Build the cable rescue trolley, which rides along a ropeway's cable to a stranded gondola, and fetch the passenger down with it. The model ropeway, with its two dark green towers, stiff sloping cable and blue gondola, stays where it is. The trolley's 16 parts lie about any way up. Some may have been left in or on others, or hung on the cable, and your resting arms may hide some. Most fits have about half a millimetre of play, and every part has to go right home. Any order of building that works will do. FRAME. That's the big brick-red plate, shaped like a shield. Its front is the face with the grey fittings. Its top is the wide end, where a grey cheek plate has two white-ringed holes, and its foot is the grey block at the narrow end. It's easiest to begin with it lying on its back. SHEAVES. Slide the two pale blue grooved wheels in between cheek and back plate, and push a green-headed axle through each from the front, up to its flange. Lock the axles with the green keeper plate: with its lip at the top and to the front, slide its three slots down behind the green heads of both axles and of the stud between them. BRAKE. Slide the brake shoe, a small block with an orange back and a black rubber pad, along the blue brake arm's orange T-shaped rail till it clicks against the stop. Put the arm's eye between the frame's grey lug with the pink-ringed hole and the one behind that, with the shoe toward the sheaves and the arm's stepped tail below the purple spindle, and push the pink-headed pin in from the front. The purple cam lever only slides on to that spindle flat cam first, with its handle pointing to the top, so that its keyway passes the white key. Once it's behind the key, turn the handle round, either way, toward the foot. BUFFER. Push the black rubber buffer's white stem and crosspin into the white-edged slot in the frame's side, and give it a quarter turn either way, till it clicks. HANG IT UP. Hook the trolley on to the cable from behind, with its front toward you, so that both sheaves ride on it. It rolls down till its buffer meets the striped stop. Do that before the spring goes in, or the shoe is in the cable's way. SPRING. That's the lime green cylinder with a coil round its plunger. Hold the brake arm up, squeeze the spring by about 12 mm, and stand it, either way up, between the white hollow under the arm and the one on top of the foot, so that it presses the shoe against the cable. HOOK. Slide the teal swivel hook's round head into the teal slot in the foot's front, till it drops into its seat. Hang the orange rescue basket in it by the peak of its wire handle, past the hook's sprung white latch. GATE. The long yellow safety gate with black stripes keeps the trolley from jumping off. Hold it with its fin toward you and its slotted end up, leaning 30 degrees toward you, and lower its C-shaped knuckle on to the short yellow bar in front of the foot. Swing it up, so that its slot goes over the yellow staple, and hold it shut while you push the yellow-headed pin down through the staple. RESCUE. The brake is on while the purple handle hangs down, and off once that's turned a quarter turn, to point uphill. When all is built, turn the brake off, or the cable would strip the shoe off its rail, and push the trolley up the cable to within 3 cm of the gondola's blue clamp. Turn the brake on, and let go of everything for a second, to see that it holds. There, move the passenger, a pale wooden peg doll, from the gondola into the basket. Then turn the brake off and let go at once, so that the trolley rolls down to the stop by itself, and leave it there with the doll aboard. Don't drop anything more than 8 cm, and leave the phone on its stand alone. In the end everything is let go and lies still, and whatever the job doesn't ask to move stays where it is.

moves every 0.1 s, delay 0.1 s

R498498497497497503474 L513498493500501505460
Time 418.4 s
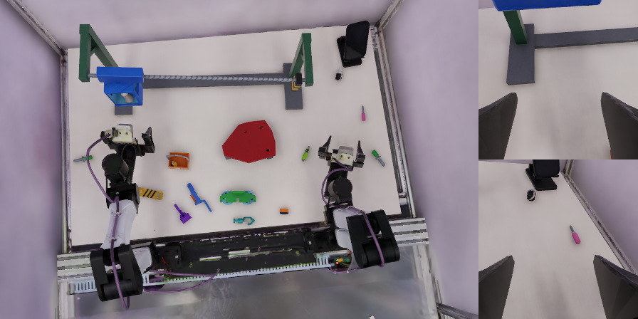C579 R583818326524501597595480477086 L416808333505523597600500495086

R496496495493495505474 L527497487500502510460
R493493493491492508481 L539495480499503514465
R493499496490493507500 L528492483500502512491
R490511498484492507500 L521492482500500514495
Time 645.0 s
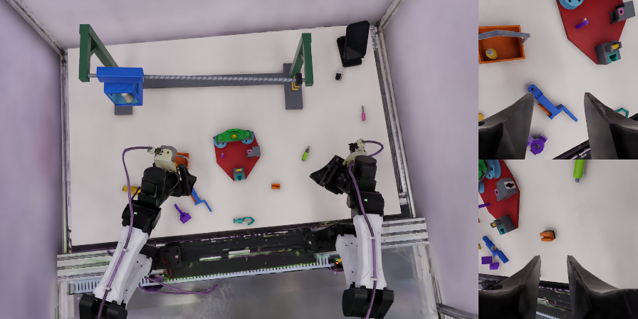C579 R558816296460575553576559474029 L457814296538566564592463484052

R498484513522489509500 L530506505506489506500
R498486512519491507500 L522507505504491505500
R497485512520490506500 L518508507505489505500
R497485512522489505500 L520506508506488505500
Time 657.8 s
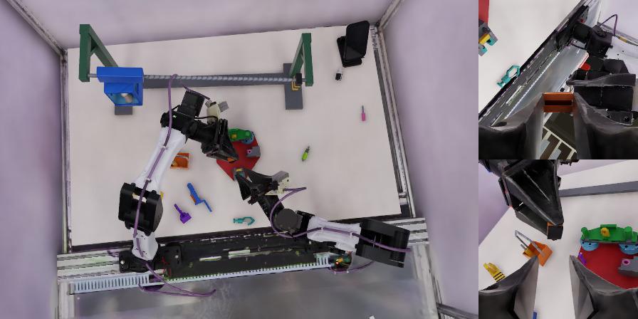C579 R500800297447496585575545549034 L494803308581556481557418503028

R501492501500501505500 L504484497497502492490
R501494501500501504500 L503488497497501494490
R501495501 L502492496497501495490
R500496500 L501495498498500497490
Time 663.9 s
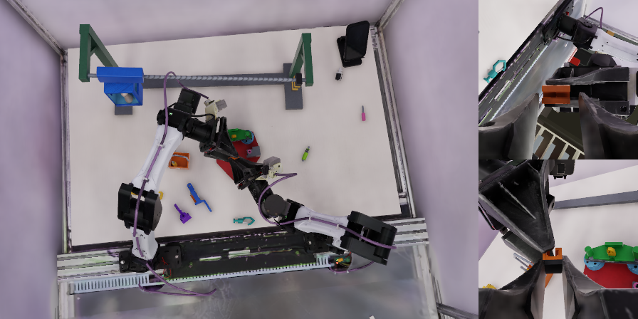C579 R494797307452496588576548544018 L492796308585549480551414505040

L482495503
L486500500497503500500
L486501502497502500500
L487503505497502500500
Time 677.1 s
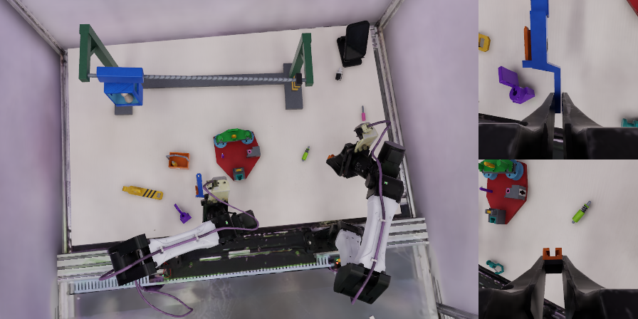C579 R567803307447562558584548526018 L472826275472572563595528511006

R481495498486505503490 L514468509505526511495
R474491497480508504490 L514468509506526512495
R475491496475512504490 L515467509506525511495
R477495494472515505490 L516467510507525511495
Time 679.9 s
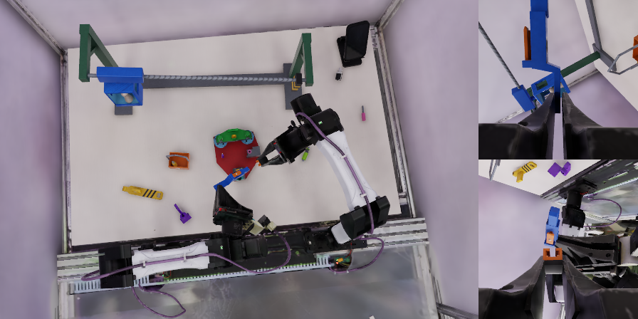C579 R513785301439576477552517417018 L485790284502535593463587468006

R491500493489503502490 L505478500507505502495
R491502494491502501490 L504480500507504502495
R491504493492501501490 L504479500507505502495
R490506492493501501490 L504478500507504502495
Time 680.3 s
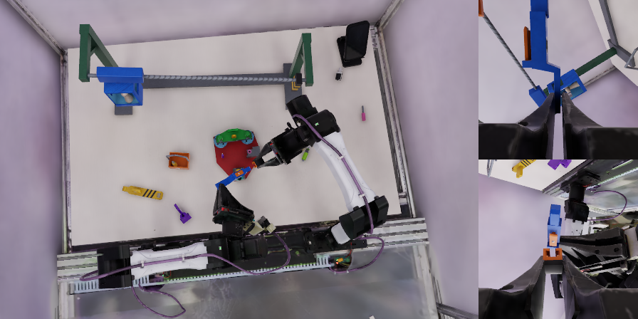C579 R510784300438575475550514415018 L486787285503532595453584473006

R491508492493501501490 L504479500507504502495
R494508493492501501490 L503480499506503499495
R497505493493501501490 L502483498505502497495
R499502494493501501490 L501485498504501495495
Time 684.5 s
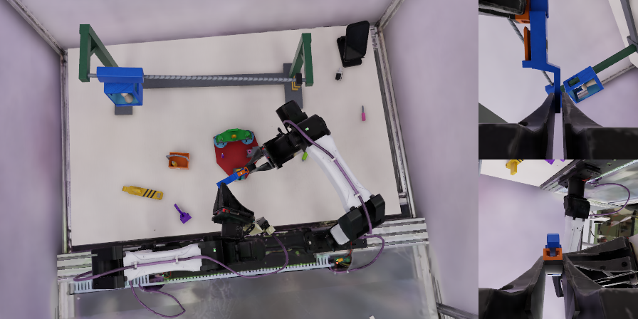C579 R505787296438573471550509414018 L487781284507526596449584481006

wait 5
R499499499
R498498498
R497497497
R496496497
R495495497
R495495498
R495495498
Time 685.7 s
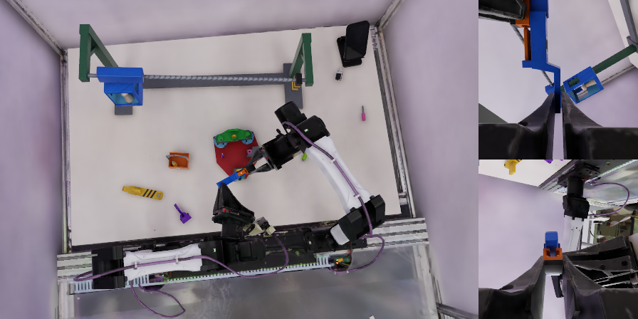C579 R504786296438573471550508414018 L487782284507526596449584481006

R494494498
R495495499
R495495499
R496496499
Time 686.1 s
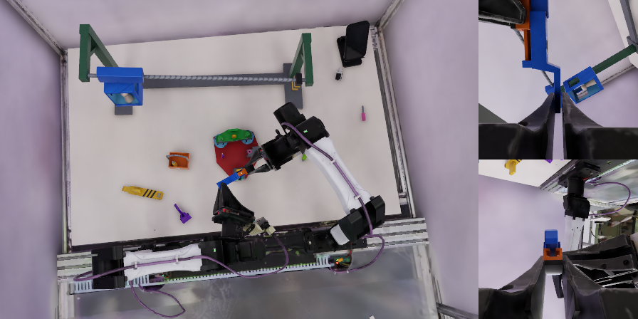C579 R504786295438573471550508413018 L487782284507526596449584481006

R496496499
R496496499
R496496499
R497496499
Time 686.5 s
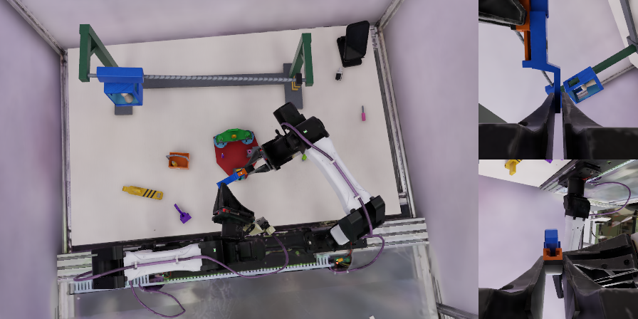C579 R503786295438573471550508414018 L487782284507526596449584481006

R498497500
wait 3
R498497500
R495496498
R493495497
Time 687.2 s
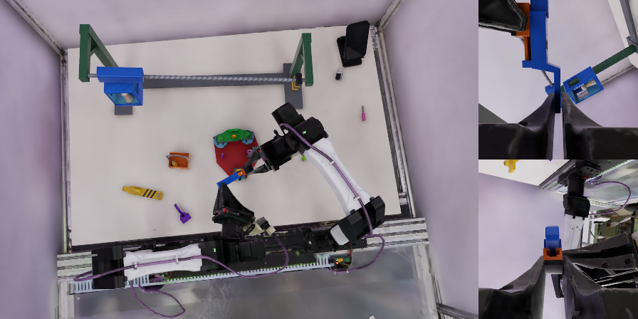C579 R503785295438573471550509414018 L487781284507526596449584481006

R492494495
R491493494
R491493494
R491492494
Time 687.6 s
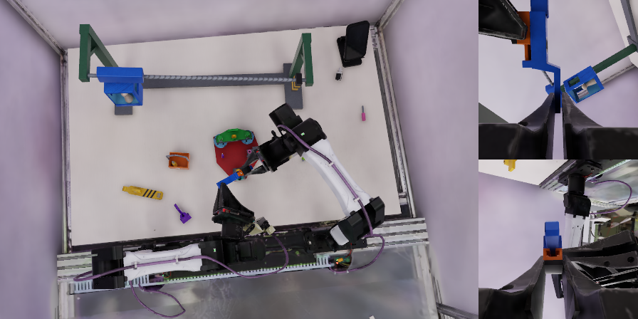C579 R501784294439574471550508414018 L487781284507526596449584481006

R491492494
R490489491498499504490 L503504500497502500495
R490486489496498507490 L506508499495503500495
R490484487494497509490 L509513498493505501494
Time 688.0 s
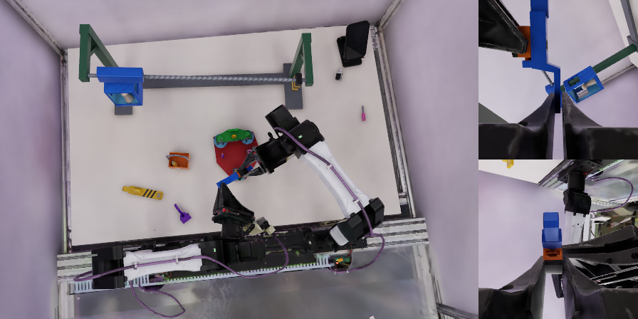C579 R499782292439574471550508414018 L487782284507527596449584481006

R490480485493496511490 L511516497491506501495
R488476482491495514490 L514520497490508502495
R486471478490494516490 L516523496488509502495
R484467475488493519490 L519527496486510503495
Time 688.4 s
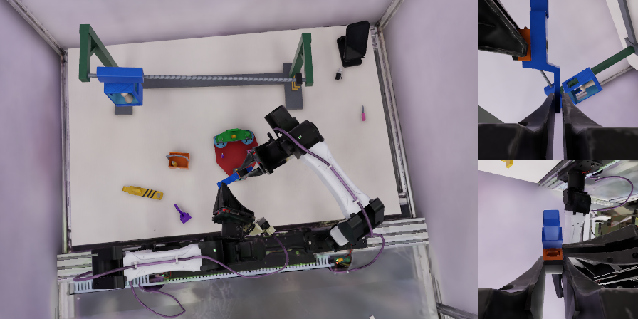C579 R499782292439573471550507414018 L487782284507527596450584480006

R482463472487492521490 L521531496484512503495
R482463472487492521490 L521531496484512503495
R482463472487492521490 L521531496485512503495
R482464472487492521490 L521531495485512502495
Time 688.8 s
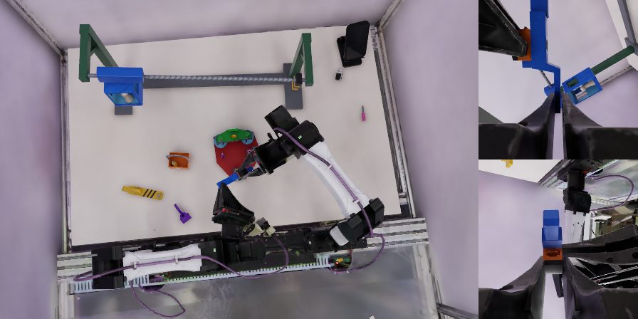C579 R499782292439573471550507413018 L487781284507528596450584480006

R482464472487492521490 L522531495485512502495
R486471479490494517490 L517525497488509502495
R489477484492496513490 L513519497491507502495
R490478485493496513490 L513518497492507502495
R492483488495497510490 L509514498494505501495
R493486491496498508490 L507510499496504501495
R494488493497498507490 L506509499497503501495
R496491495498499506490 L504506500498502501495
R497493497499499505490 L502504500499501501494
R498495498499500503490 L501503501500500501494
R499497500500500502490 L500501501501500500495
R499498501501500501490 L499499501502499500495
R501499502 L499500501
R502500502
R502501502
R502501502
R502501502
R502501502
R501501502
R501502502
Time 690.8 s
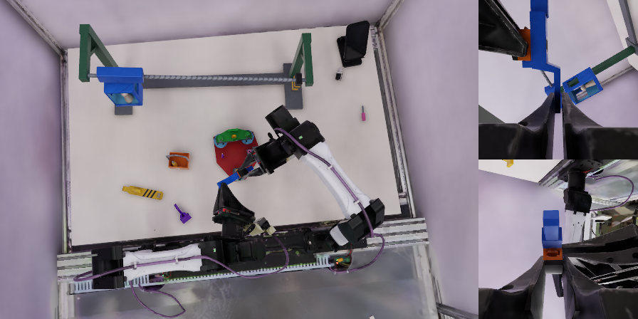C579 R499782292438573471550508413018 L488781284507527596450584480006

R500502501
hold
hold
hold
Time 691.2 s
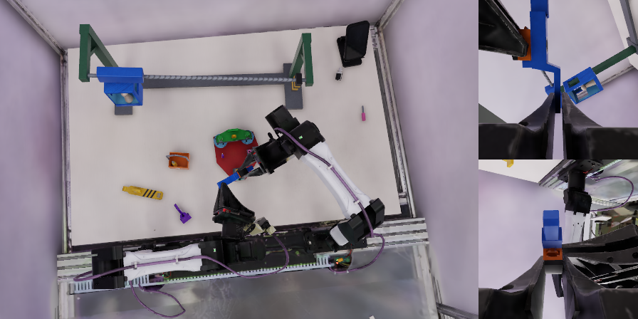C579 R499782292438573471550508414018 L488781284507526596450584481006

hold
hold
hold
hold
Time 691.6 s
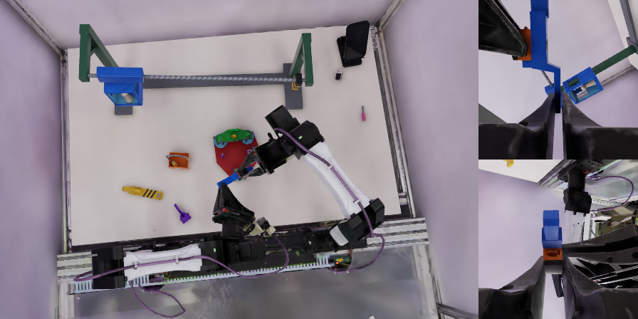C579 R499782292438573471550508414018 L487782284507526596450584481006

R501500500499500501514
R501500500499500501512
R500500500499500500511
hold
hold
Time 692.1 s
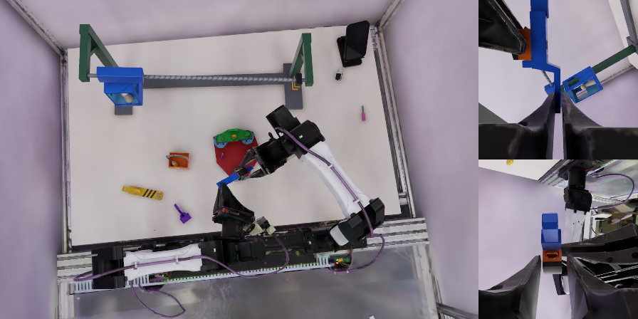C579 R499782292437572470550508414029 L487781284507526596450585481006

hold
R510489498
R520478497
R529467495501500499500
R534461492
R526472489
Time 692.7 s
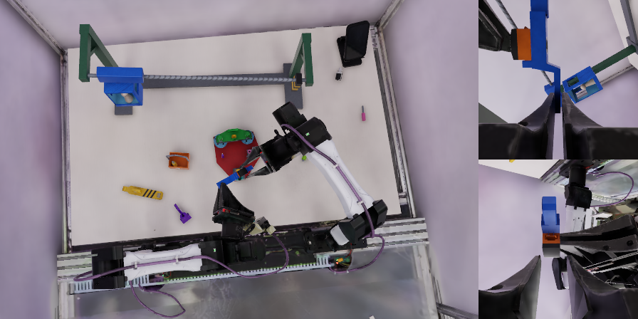C579 R504777294437572472549509413029 L487781284507526596450585481006

R516483487
R508494488498498498500
R504497493
R502497495
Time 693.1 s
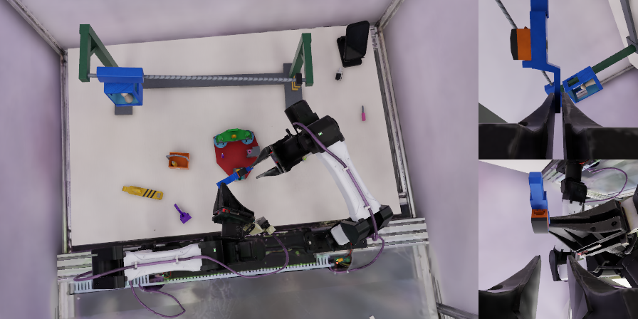C579 R509772292437573472549509413029 L487781284507526596450584481006

R501497497
R501497497
R500498498
hold
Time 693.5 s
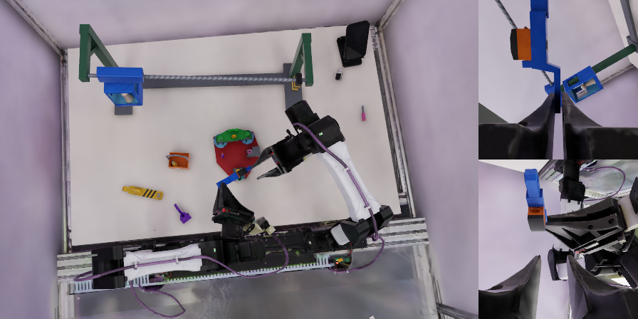C579 R509771291438573472549508413029 L487781284506526596450584481006

hold
hold
L500506505494499495495
L499512509488498490495
L499518512482498485495
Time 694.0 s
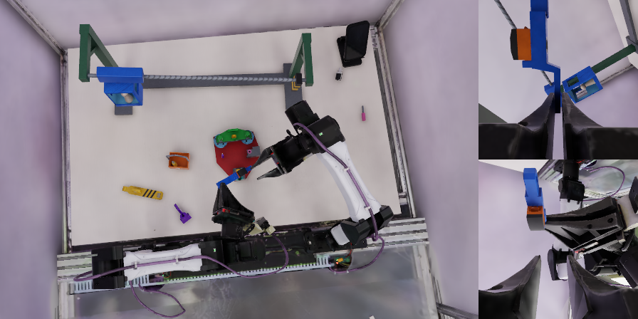C579 R509771291438573471549508413029 L487782285506528596452585478006

L499522513479498483495
L500527512478499482495
L501527511477499481495
R510506504508498498500 L502526510477499480495
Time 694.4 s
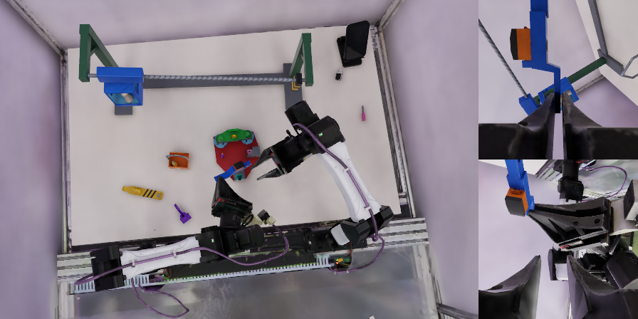C579 R509771291438573471550508414029 L485787290507542591464586463006

R519512506515495497500 L503523509477499479495
R528518509522492496500 L504521508477500478495
R534524512525491495500 L504520508477500477495
R536528515526490494500 L505519508477500476495
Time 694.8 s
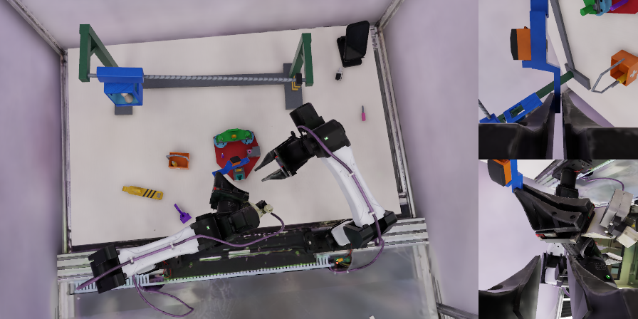C579 R513771290439576478554519418029 L483795294510558581478580444006

R535530517526489493500 L506516507478500476495
R534531518527488493500 L509514507478501475495
R534531518527488493500 L511513506479501475495
R534530518528488493500 L512513507479501474495
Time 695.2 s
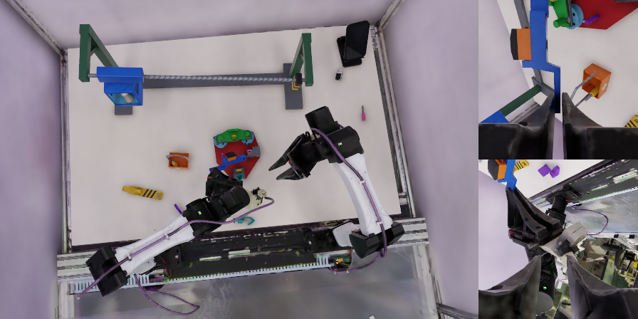C579 R523777292443582491561535429029 L481802298516572567494569428006

R535529518528488493500 L514512507480501474495
R535528519529488493500 L515512508480501473495
R535528520529488493500 L518512508480502473495
R534528521529488493500 L519513510480502473495
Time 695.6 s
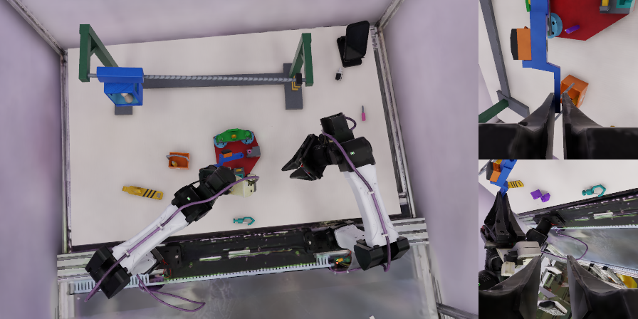C579 R533783295446584506569548446029 L478808301527580553510553416006

R534528521529488492500 L520514510480502474495
R534527522529488492500 L521512511480502473494
R534526522529488492500 L521510511481502473494
R534525523529488492500 L521509512482502472495
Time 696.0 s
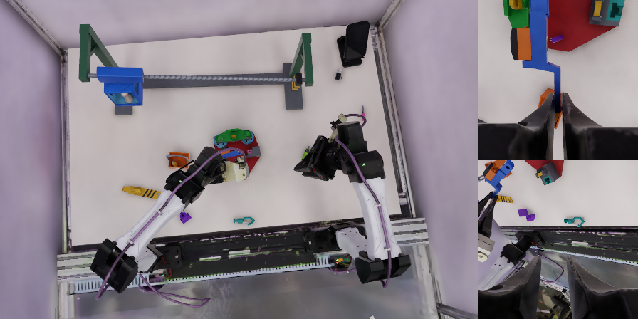C579 R543790297449582525576557469029 L477816305540584536523528407006

R534525522529487493500 L520508512482502473495
R534525522529486493500 L520509510485503475494
R532523521529486494500 L520510508488504477495
R530521521530485494500 L520512504493505482495
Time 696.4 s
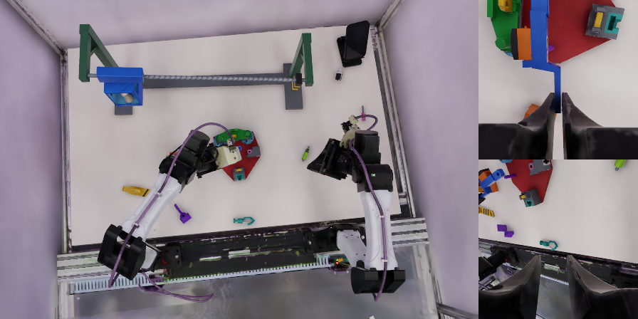C579 R554796301451577540581557489029 L477822309552582523531507405006

R529520520530484494500 L519515502497505485495
R528518520529484495500 L517517499499505489494
R525517519527485495500 L514518497499504491495
R520514517523486496500 L512514499499503492495
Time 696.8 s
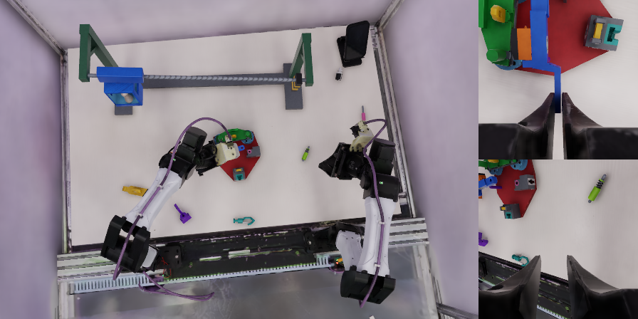C579 R563802304450569553584553510029 L479828310557579520530503405006

R511509513517489497500 L512512499500503492495
R505505510512492499500 L511512498500503492495
R501504508508494500500 L510513497499503493495
R501505506505496501500 L510509497499504493495
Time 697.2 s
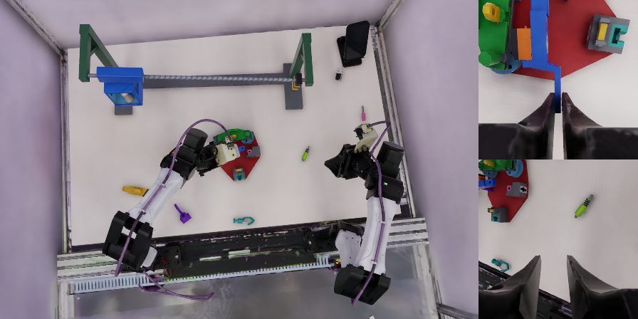C579 R566803306448564557584549522029 L479831310558579521530503405006

R501506505503498501500 L510508498499504493495
R501506505 L510508497500504493495
R501506504 L509510496499504493495
R501503503 L509511495499503493495
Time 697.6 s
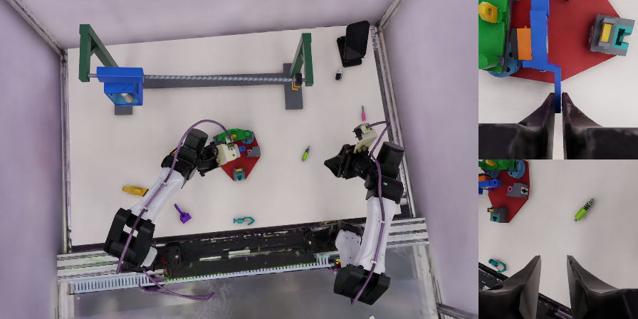C579 R566803306446562557583549526029 L480833311558578521530504405006

R501502502 L508510495498503494494
L507509494498503494494
L507506495498503495495
L506504494498503495494
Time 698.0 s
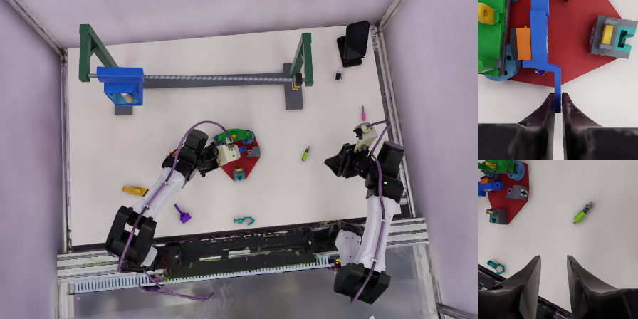C579 R566804307446561558583549527029 L480835311559578521530504405006

L506503495498503495494
L506503495498503495494
L506503495499503495495
L505501497499502496494
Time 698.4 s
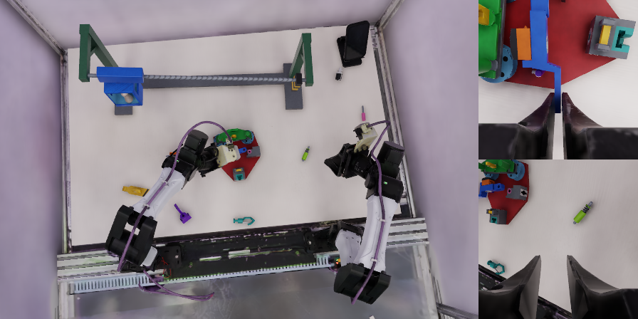C579 R566804307446561558583549527029 L481836310561577520529502404006

L504499499500502497494
L503497501
L501498501
hold
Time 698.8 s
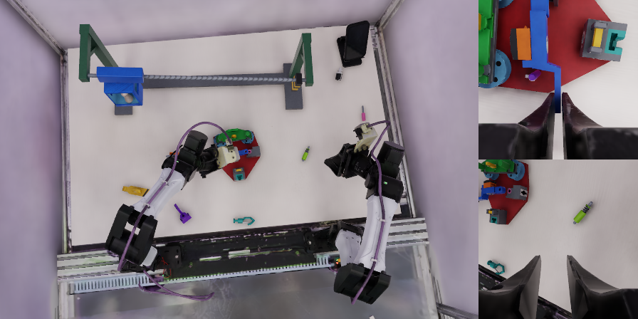C579 R566804307446561558583549527029 L482836309563575518527500404006

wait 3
L496501501500499501494
L493502500499499503494
L493502500
L495502499
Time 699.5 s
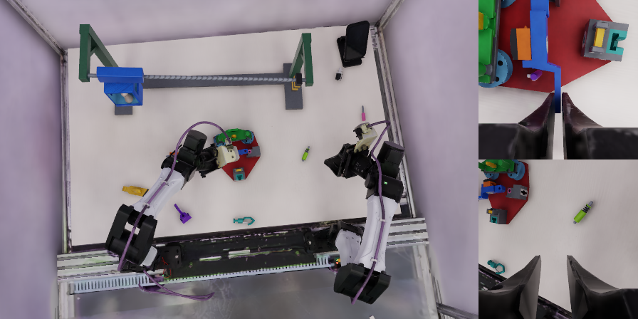C579 R566804307446561558583549527029 L482836310563575519528500404006

L496505498
L496509498
L496509499
L496511499
L496512499
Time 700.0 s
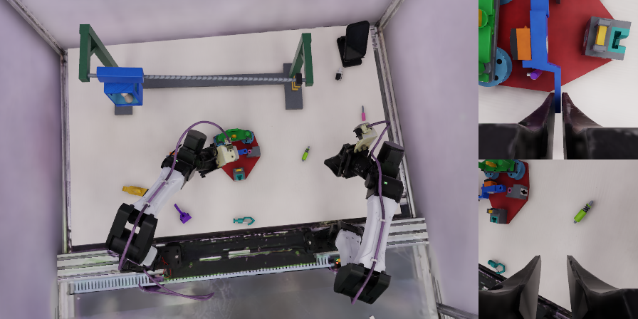C579 R566804307446561557583549526029 L481837309563576518528499404006

L497510500
L497511500
L497514499
L497514499
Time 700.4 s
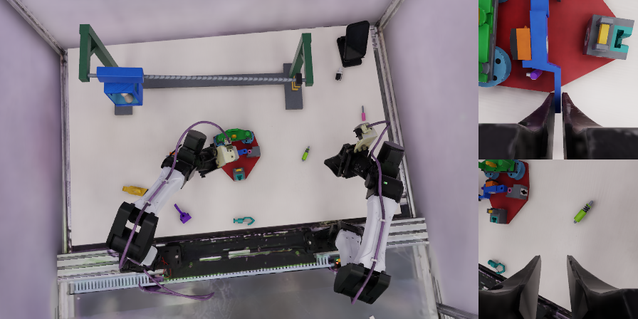C579 R566804307446561557583549526029 L481838310563575518528500404006

L497513499
L497511499
L497510498
L497510498
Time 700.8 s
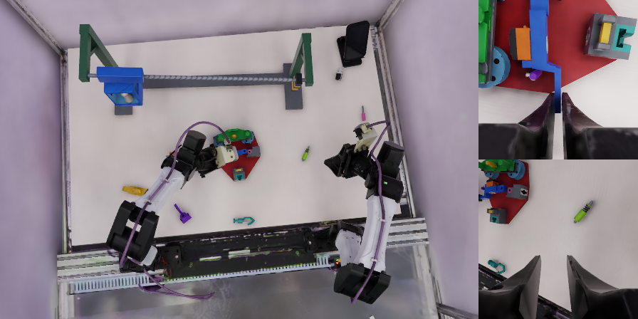C579 R566804307446561557583549526029 L481839310563575518528499404006

L497509498
L497509499
L497507499
L497505499
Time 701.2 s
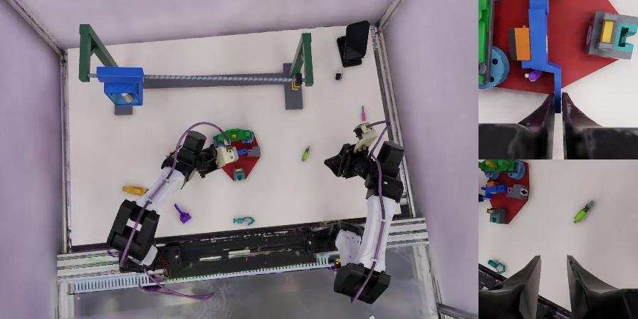C579 R566804307446561557583549526029 L481840310563575518528500404006

L497503499
L498500499
L498498499
L498498499
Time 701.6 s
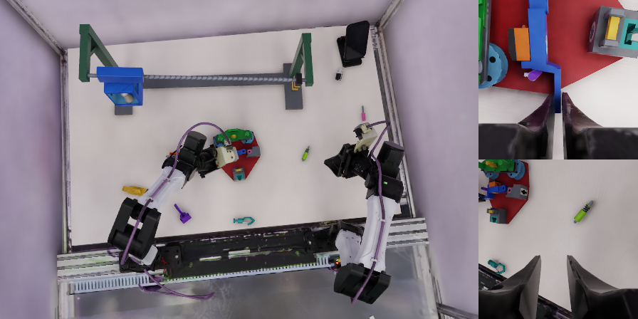C579 R566804307446561557583549526029 L480842310562576518528500404006

L498498499
L499498499
L499498499
L499498499
L499498498
L499498498
L499498498
L499498498
L499498499
L500497499
L501498499
L502498500
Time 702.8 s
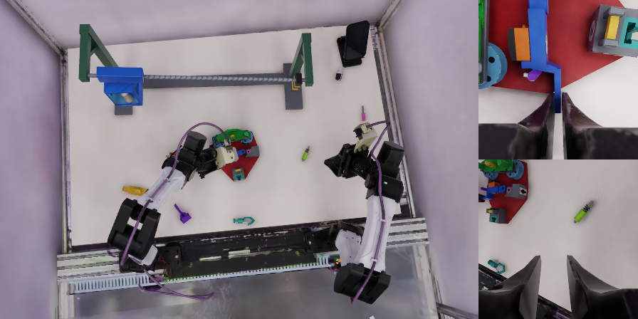C579 R566804307446561557583549526029 L480842310561577518529500404006

L502498500
L502498501
L503498499499499503494
L504498497497499507494
L503498497497499507494
L503496501498499504494
